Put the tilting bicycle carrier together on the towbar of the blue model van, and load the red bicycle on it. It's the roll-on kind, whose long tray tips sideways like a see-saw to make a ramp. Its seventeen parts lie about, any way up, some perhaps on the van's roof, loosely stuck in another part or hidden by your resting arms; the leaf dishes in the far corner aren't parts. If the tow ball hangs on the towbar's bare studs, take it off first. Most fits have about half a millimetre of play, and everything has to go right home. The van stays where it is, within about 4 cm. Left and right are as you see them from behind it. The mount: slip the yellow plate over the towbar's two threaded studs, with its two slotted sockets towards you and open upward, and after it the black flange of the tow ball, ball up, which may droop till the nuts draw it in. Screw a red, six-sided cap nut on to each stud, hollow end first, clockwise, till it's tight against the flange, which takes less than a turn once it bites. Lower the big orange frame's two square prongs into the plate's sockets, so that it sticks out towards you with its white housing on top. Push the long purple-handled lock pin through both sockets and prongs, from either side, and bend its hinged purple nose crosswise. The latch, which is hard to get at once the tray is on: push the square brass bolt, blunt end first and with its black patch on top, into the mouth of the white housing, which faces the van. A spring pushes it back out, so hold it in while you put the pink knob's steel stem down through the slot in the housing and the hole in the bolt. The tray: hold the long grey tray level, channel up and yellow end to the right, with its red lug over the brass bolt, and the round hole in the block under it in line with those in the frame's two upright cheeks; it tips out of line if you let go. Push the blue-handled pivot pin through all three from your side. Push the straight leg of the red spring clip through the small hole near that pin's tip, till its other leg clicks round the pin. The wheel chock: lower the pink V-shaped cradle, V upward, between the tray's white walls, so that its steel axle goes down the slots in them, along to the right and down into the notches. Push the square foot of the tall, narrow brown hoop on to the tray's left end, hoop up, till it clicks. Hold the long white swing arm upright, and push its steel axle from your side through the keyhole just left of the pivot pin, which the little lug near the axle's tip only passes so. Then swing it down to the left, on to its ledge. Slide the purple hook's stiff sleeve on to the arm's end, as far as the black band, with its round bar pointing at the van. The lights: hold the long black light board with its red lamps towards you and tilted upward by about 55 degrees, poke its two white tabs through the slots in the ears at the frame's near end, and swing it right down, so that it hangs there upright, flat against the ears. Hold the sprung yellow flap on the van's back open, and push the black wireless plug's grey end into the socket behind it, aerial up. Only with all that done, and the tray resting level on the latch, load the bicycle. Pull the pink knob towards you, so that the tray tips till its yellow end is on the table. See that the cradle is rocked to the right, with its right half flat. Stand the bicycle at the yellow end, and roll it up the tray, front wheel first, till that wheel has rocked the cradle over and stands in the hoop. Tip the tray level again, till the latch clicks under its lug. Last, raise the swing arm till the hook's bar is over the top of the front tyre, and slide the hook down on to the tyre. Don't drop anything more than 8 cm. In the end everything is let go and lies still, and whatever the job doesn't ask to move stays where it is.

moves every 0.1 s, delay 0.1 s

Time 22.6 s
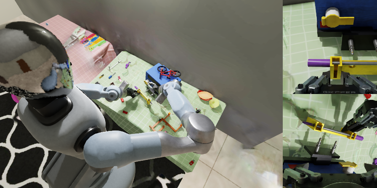C557 R521746422470577556424445535103e555646300 L498773431553572545565500424019e368708397

L507496508
L505497506
L503497502
L503497500e502497505
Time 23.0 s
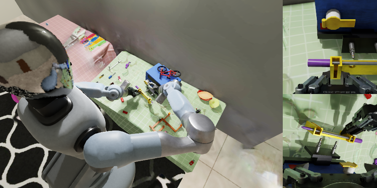C557 R521747422470577556424445535103e555646300 L499773433553571546565501424019e369707400

L503497500e502497505
L502496503
L502496503
L502497502
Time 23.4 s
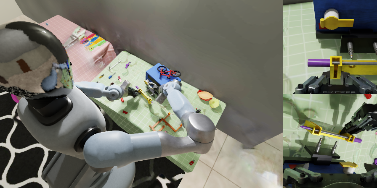C557 R521747422470577556424445535103e555646301 L500773433553571546565500424019e370707401

L501498501
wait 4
L501499500
L502499500
L505500502
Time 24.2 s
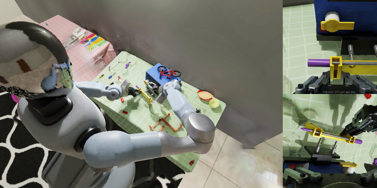C557 R521747422470577556424445535103e555646301 L500772434554571546565500424020e370706402

L506501503e506495509
L507501504e507494511
L506500506
L503501505
